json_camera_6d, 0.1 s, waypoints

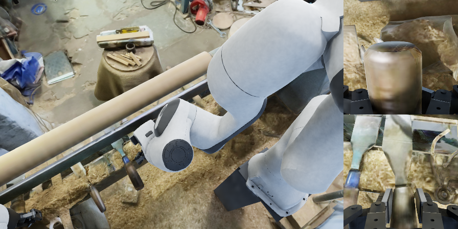R -82 115 815, -29 8 95, 76 -58 28, 26. L -434 328 699, 0 44 90, -90 40 -19, 0. Camera 865, -1 -44 -90
{"right": {"position": [-0.082, 0.115, 0.815], "rotation": [-0.581, -0.807, -0.105, 0.761, -0.584, 0.283], "gripper": 0.026}, "left": {"position": [-0.434, 0.328, 0.699], "rotation": [0.445, 0.804, -0.395, -0.896, 0.401, -0.192], "gripper": 0.000}}

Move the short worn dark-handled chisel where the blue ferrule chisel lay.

{"right": {"position": [-0.132, 0.142, 0.802], "rotation": [-0.580, -0.808, -0.104, 0.763, -0.584, 0.277], "gripper": 0.000}, "left": {"position": [-0.434, 0.328, 0.699], "rotation": [0.435, 0.808, -0.398, -0.900, 0.392, -0.190], "gripper": 0.000}}
